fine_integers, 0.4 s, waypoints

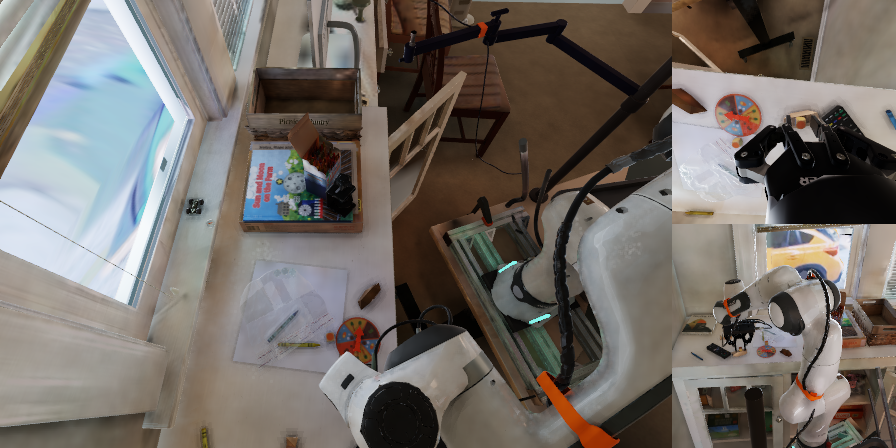R 508 104 43, -1 1 -100, 29 96 1, 39. Camera 555 57 744, -15 -42 -89, -94 33 0
50761,10421,4348,-4589,-30975,-138,3889

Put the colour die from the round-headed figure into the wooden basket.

51032,10231,4344,-4518,-30996,-7,3879
